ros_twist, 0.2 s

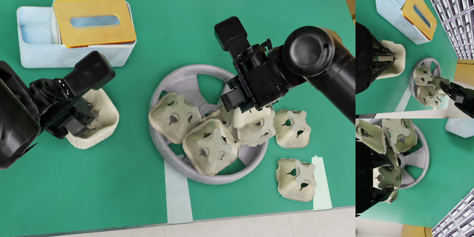R 547 -272 125, 28 -34 -90, 31 -85 42, 61. L 521 55 80, 33 -57 -75, -87 -50 1, 14. Camera 149 203 887, 39 -35 -85, -13 -93 33

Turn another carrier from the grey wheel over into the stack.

right_twist: {linear: {x: 0.037, y: 0.040, z: 0.113}, angular: {x: 0.03, y: -0.01, z: -0.02}}
right_gripper: {position: 0.046}
left_twist: {linear: {x: -0.005, y: -0.001, z: 0.117}, angular: {x: -0.01, y: 0.03, z: 0.01}}
left_gripper: {position: 0.014}
